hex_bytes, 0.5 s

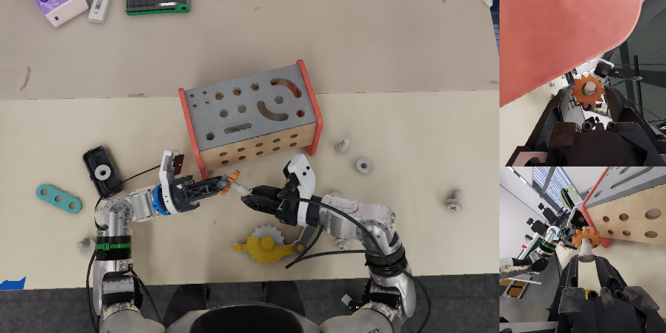R 8 712 138, -91 31 27, 41 64 65, 24. L -36 715 162, 95 -21 22, -13 -94 -32, 51. Camera 847, 1 97 26, 100 -1 0

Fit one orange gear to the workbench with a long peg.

83A7FE877800800800FFF800800800800800800DED
